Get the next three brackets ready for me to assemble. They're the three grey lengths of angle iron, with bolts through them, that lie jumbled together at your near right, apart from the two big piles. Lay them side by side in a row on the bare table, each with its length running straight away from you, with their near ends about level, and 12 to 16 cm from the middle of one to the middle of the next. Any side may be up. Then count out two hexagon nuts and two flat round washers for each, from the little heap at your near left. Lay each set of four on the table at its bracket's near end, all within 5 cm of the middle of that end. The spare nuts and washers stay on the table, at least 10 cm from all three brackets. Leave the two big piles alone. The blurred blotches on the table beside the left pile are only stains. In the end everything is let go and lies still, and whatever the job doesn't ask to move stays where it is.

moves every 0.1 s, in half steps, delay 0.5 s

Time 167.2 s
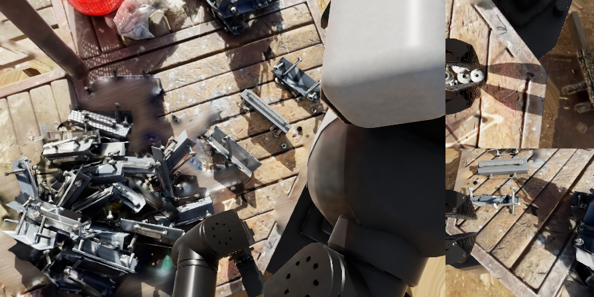C579 R564763381474586457554550568018e615630404 L508790241507599487409501458020e488671193

L530482554509492496490
L544490564509492492490
L530494543506496494490
L527498542507496496490
L535500551507492496490
L547498565509490492490
L532500546506494494490
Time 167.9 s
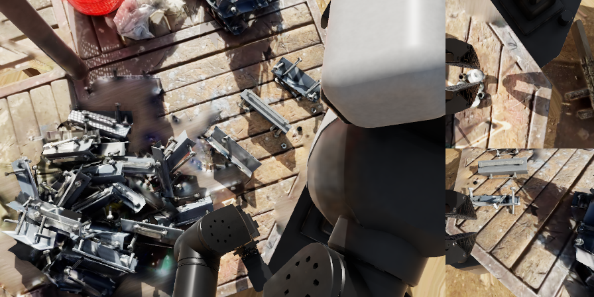C579 R564763381474586457554550568018e615630404 L511783248509599491411504455020e488670193

L530500543506494494490
L537500553507492493490
L546498563509492492490e525532520
L532500546507494496490e523526514
L532500546507492496490
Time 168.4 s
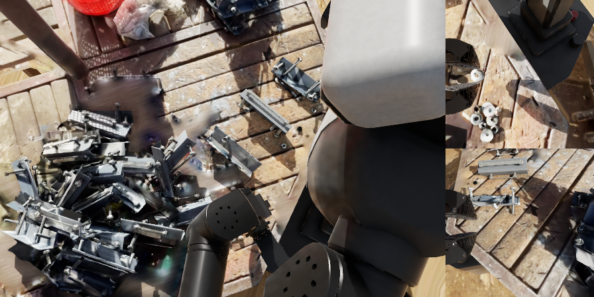C579 R564763381474586457554550568018e615630404 L519783260513599497414510450020e489675197

L535500554508492495490
L546498563509492492490
L534498545506494494490
L534498545506494494490
L537500553507492493490
